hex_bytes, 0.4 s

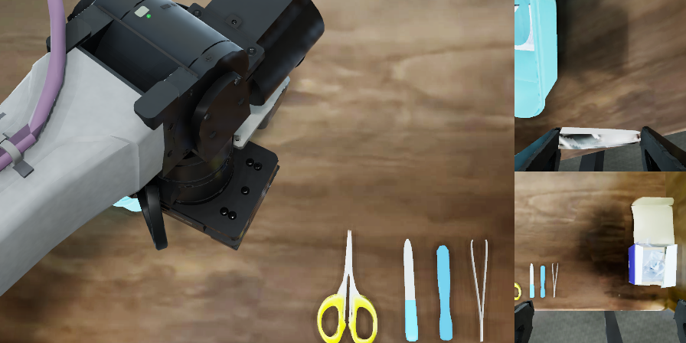R 261 391 121, 3 89 46, 100 -2 -3, 90. L -93 582 168, -10 100 3, 89 10 -45, 51. Camera 700, -8 95 31, 100 8 0

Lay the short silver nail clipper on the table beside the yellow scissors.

80080080080080080000078291489B7D581BBCD7E5
